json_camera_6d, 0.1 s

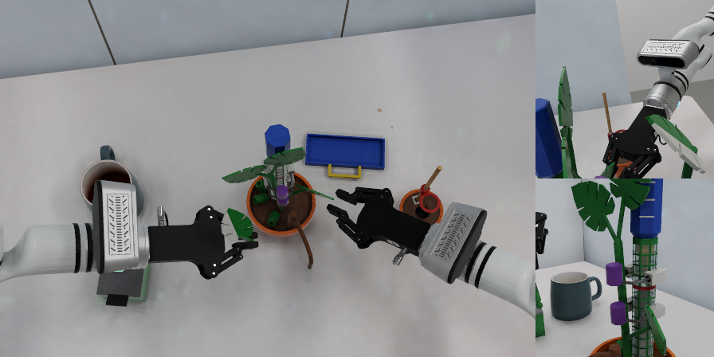R 103 35 978, -80 -36 48, 52 -81 26, 20. L -23 80 877, 92 0 40, 9 97 -20, 6. Camera 1030, 0 -35 -94
{"right": {"position": [0.103, 0.035, 0.978], "rotation": [-0.293, -0.458, -0.839, 0.518, -0.814, 0.264], "gripper": 0.020}, "left": {"position": [-0.023, 0.080, 0.877], "rotation": [0.385, -0.223, -0.896, 0.091, 0.975, -0.204], "gripper": 0.006}}

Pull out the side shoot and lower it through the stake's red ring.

{"right": {"position": [0.111, 0.041, 0.950], "rotation": [-0.317, -0.372, -0.872, 0.369, -0.896, 0.248], "gripper": 0.021}, "left": {"position": [-0.008, 0.088, 0.865], "rotation": [0.393, -0.076, -0.916, -0.043, 0.994, -0.100], "gripper": 0.000}}
